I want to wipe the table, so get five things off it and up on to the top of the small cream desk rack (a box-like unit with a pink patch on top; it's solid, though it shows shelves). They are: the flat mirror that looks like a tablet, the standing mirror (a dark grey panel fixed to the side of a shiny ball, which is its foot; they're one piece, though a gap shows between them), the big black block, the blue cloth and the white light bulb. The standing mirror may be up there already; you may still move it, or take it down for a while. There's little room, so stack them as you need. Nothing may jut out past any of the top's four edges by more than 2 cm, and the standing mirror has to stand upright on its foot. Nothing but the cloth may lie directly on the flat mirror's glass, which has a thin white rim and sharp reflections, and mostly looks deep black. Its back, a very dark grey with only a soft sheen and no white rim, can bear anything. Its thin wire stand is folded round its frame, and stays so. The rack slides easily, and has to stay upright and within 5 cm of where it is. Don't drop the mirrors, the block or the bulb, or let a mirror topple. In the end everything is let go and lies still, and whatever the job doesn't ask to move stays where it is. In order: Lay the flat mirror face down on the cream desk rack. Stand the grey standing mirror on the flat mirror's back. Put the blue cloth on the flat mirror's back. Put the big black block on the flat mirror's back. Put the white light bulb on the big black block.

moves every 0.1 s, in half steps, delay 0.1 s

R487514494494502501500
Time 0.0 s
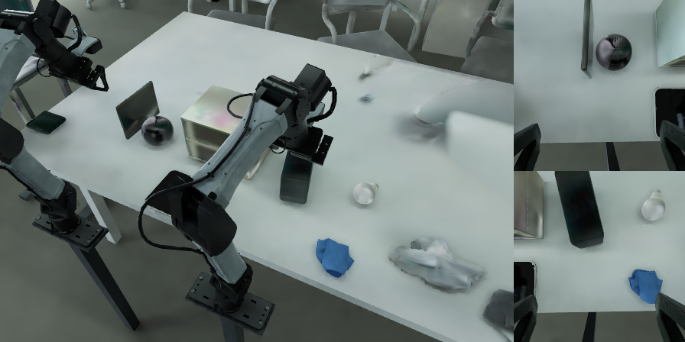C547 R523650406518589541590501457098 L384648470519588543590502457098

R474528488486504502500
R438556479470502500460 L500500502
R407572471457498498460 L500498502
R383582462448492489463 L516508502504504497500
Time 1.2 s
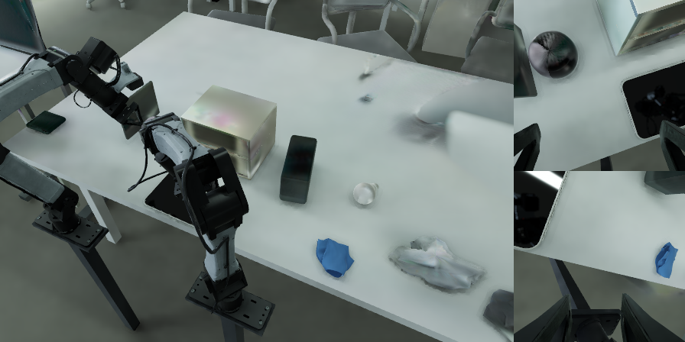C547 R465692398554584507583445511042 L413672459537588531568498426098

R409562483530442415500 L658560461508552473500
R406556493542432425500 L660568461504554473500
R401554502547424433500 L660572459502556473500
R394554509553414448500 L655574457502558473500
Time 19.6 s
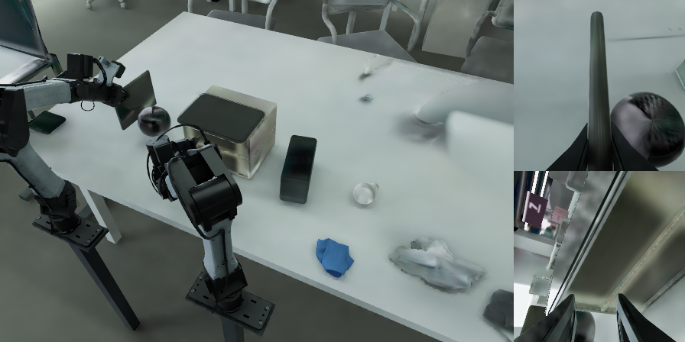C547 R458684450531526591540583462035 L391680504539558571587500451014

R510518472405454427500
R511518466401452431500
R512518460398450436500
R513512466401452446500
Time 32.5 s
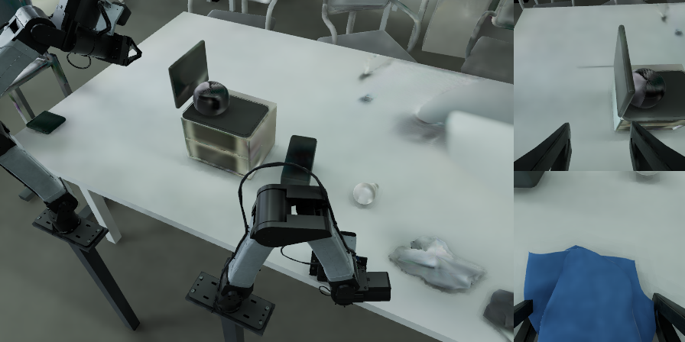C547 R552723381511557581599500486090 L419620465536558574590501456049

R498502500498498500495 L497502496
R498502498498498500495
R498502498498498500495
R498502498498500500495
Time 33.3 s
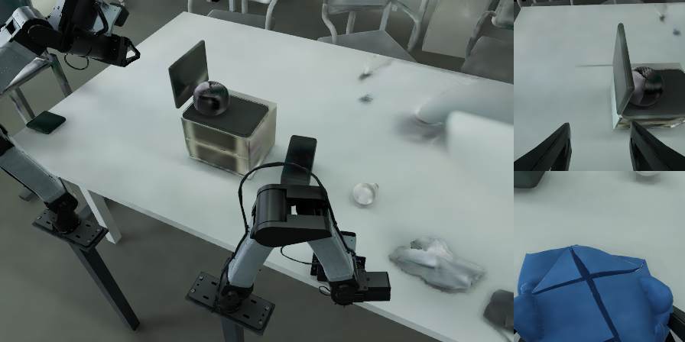C547 R552723381511557581599500486085 L418620464536558573590500456049

hold
R496502499498500502500
R492492499499500504500
R490480499499500506500
R488454500499500506500
R490428499499500506500
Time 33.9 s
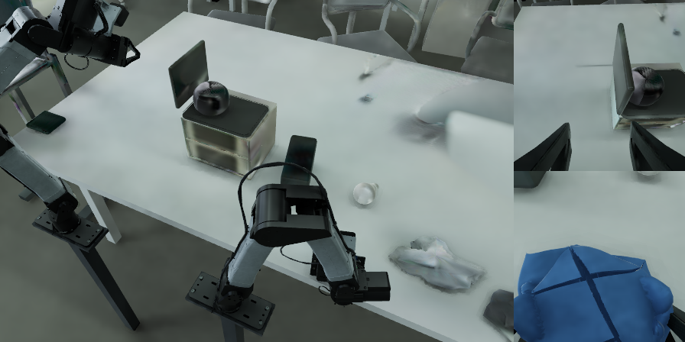C547 R551723381510558581599502487085 L418620464536558573590500456049

R502412502
R519400503507500491500
R525416506508500487500
R521434507508500489500
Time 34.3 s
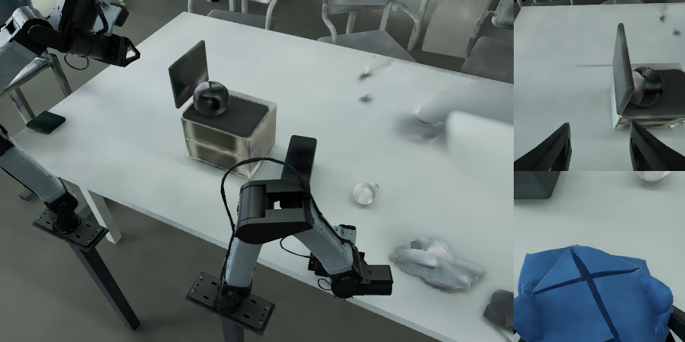C547 R549715380508561579599505486085 L418620464536558573590500456049

R519450505508500489500
R521456507508500489500
R525456506508500487500
R527456506508500485500
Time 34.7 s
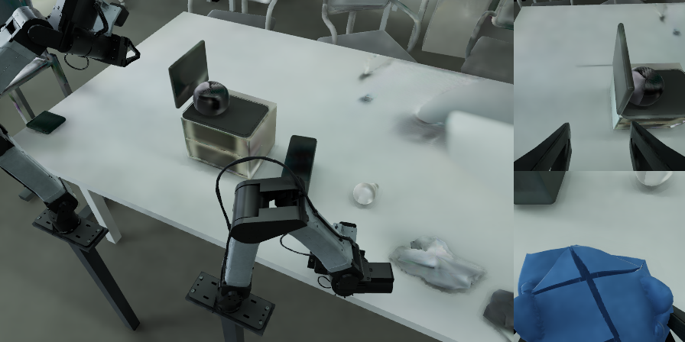C547 R548714380507561579599507486085 L418620464536558573590500456049

R527456506510500484500
R523460507508500487500
R513472506509500491500
R505484505508500497500
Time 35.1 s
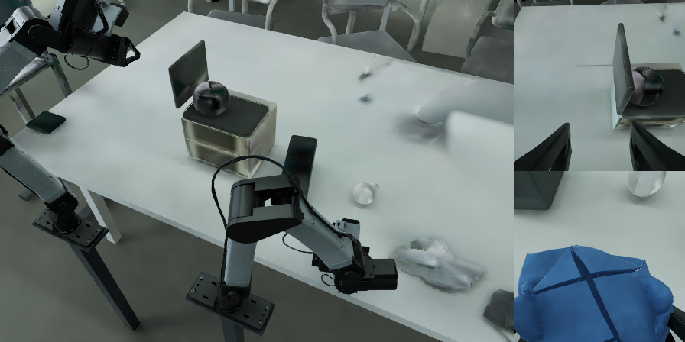C547 R551709380510560579599501486085 L418620464536558573590500456049

R501492504506500499500
R500496502
hold
hold
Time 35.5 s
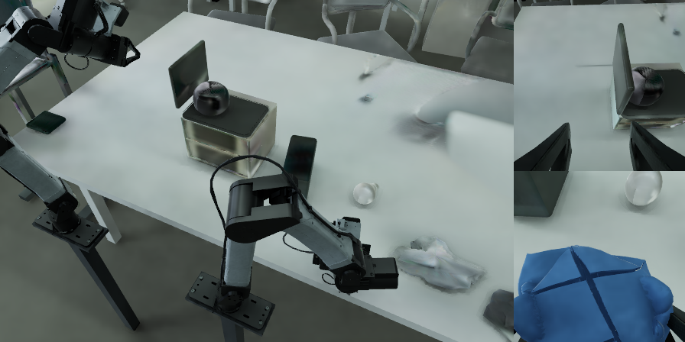C547 R551708381510558581599501487085 L418620464536558573590500456049

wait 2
R493486505501500504500
R486470514499502506500
R469438537499500508500
R456414557499498508500
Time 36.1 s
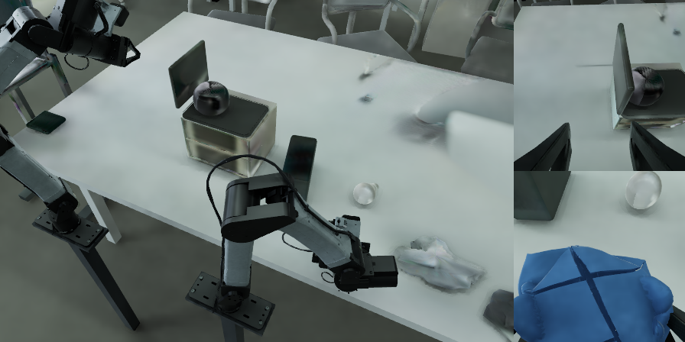C547 R550705382510557581599501487085 L418620465536558573590500456049

R440404577497498508500
R435408584495500511500
R430418589494504513500
R434426588492506513500
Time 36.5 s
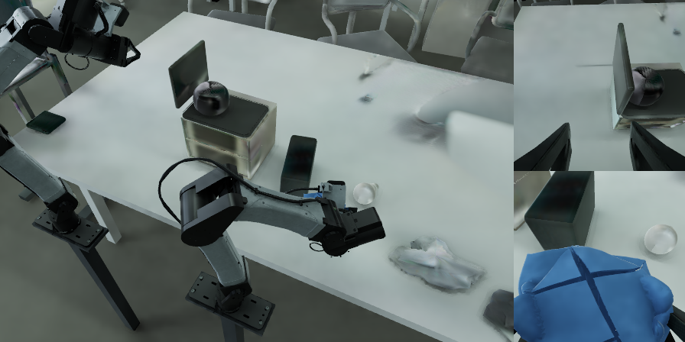C547 R540688396506555583600498494085 L418620465536558573590500456049

R438430590491510509500
R444428591491512507500
R449428594492514503500
R456424599496514499500
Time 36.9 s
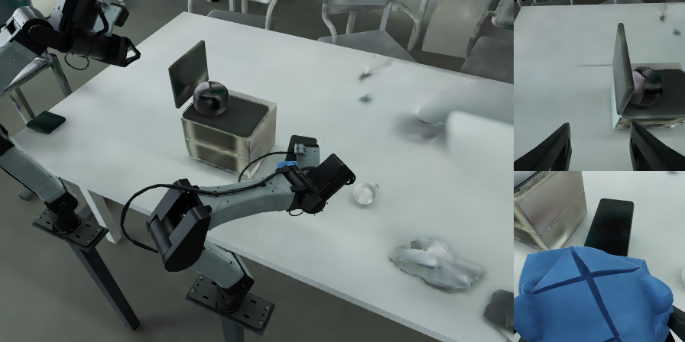C547 R521674414495557582600504503085 L418620465536558573590500456049

R458424603497516494500
R461422607501516492500
R462424615503516492500
R463432621501516494500
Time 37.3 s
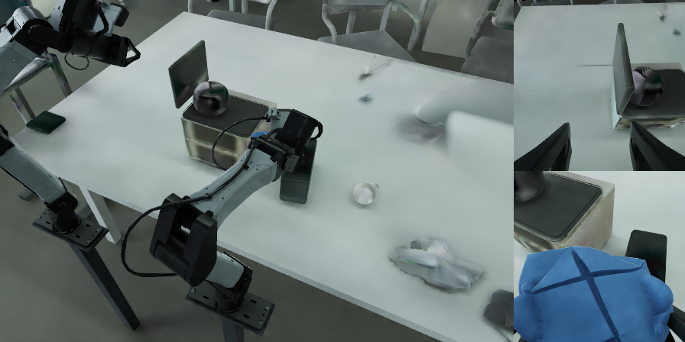C547 R507663428490559580600505509085 L418620465536558573590500456049

R461438625501516494500
R458436627503516492500
R452442626503514492500
R447448625501514494500
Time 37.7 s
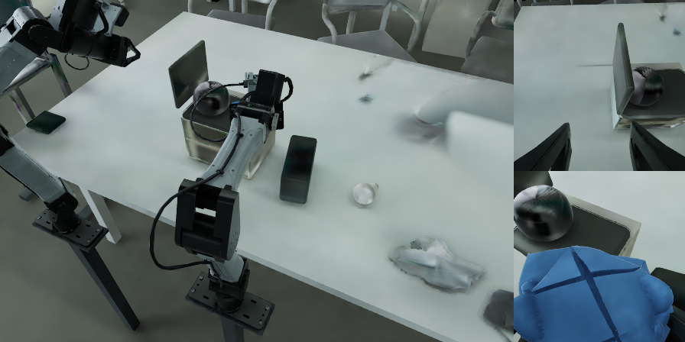C547 R494652446487559580599504513085 L418620465536558573590500456049

R445458625501512494500
R443466625501512494500
R445476619501512494500
R448484615501512494500
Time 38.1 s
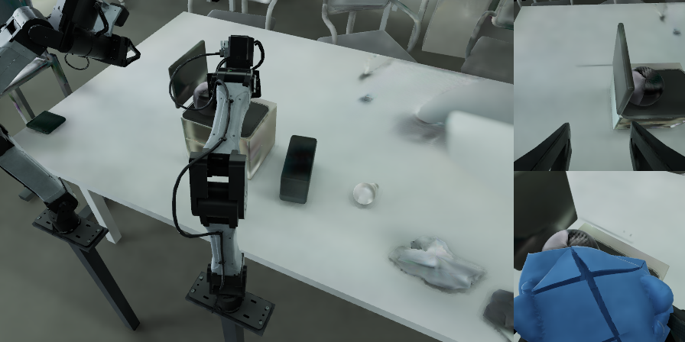C547 R479643465483558580598504518085 L418620465536558573590500456049

R456494603501512494500
R463504594503512493500
R475520578503512493500
R483528567503512493500
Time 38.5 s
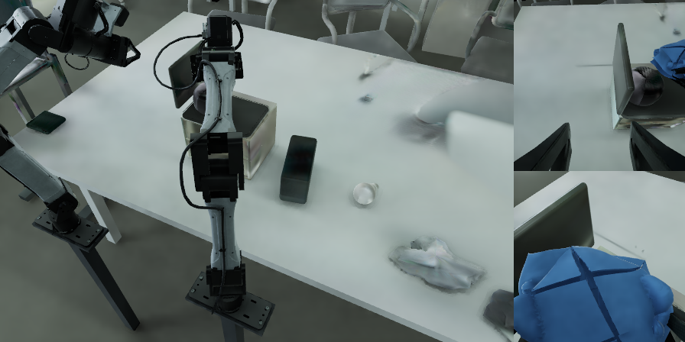C547 R467640479481558579598504521085 L418620465536558573590500456049

R496530553503512493500
R503526546505512493500
R508516539507512495500
R509510537507512495500
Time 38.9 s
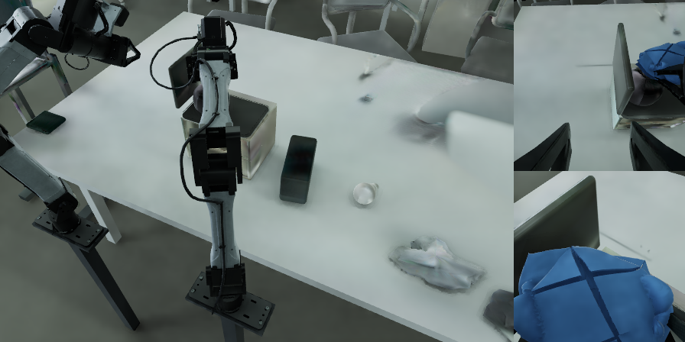C547 R465644482481560578598504521085 L418620465536558573590500456049

R509510537507512495500
R509510537507512495500
R509508535507512495500
R509508535507512495500
R509504533509510495500
R510492525511508494500
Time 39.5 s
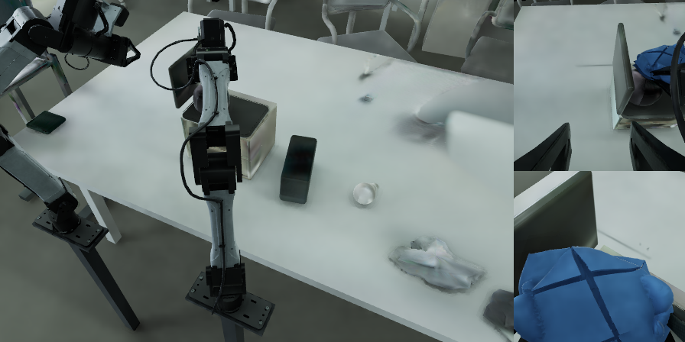C547 R465647484483561577598503519085 L418620465536558573590500456049

R509482517512506496500
R505484509508504499500
R501492504
hold
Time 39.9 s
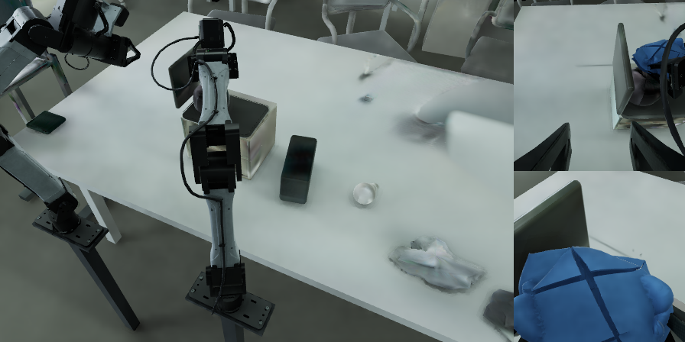C547 R466645487487558581599500516085 L418620465536558573590500456049

hold
hold
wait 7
R502504500500508500500
R507508503502518502500
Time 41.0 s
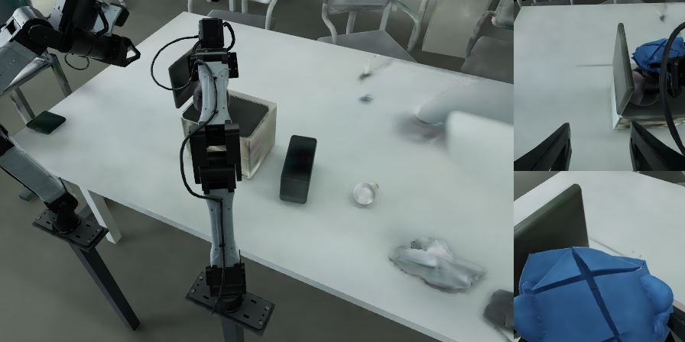C547 R466645487487557581599501515085 L418620465536558573590500456049

R501528504502526502500
R497548505502532502500
R498558498500526500500
R502544498504520499500
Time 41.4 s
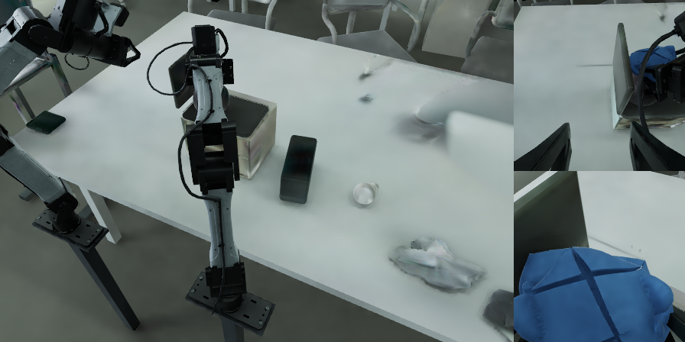C547 R463654487495560580600501506085 L418620465536558573590500456049

R512518496506516499500
R518502495508512499500
R515488494508508499500
R513486490508506499500
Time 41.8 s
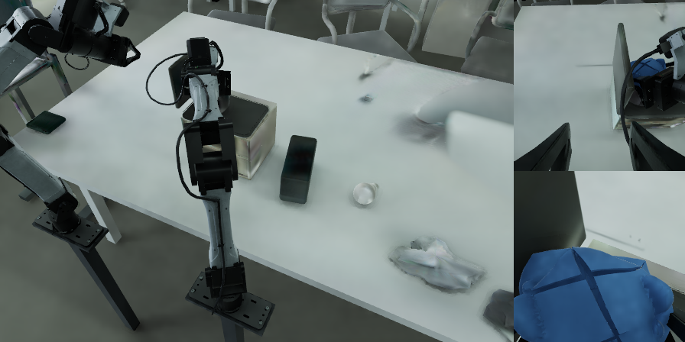C547 R463660488498560580600501501085 L418620465536558573590500456049

R510484488506504499500
R510484488506504499500
R510482486504504499514
R510482486504504499514
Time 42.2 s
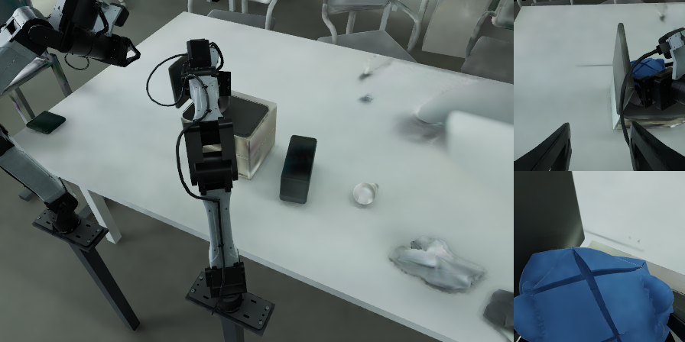C547 R463660489499559580600501501090 L418620465536558573590500456049

R510482486504504497508
R508484489
R507488493
R503498495
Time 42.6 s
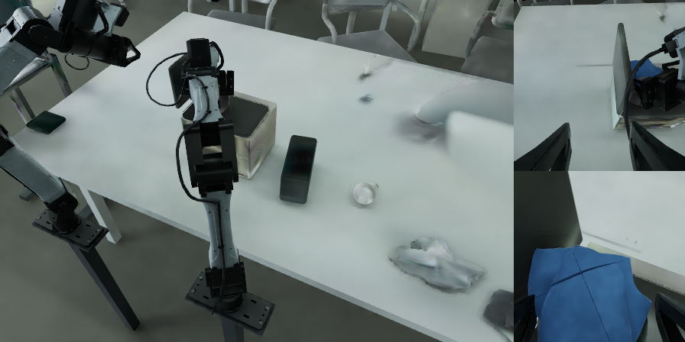C547 R464658487500558581600501499097 L418620465536558573590500456049

R502504500
R500506500
hold
hold
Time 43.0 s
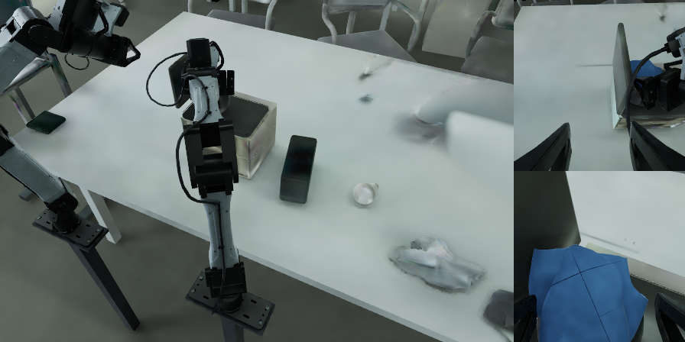C547 R464657487501558582600500499097 L418620465536558573590500456049

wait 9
R501496492
R501490482496500501500
R501468464
R502446445494500499500
R506416426498500500500
R511396420502500502500
R533410406506502501500
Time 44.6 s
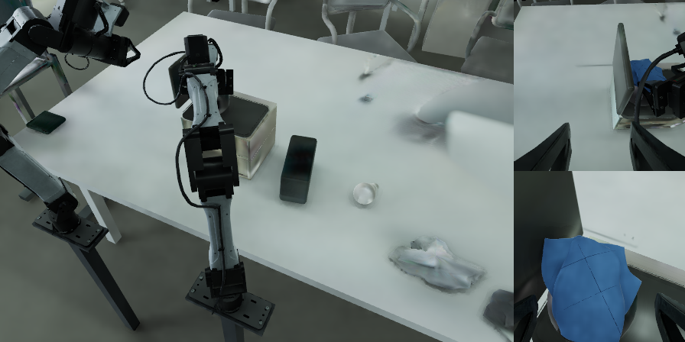C547 R464650479500559580600500500097 L418620465536558573590500456049

R554434397508504501500
R585494389502508500500
R608542391498510500500
R620570408498508500500
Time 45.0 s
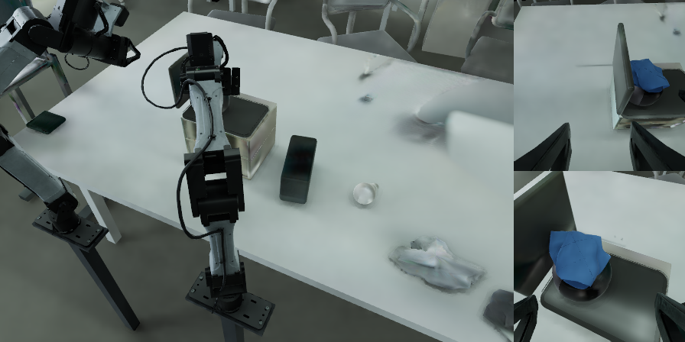C547 R473643463503556583600500496097 L418620465536558573590500456049

R614572419502504500500
R607564428506500501500
R601560433510498501500
R602560439512498498500
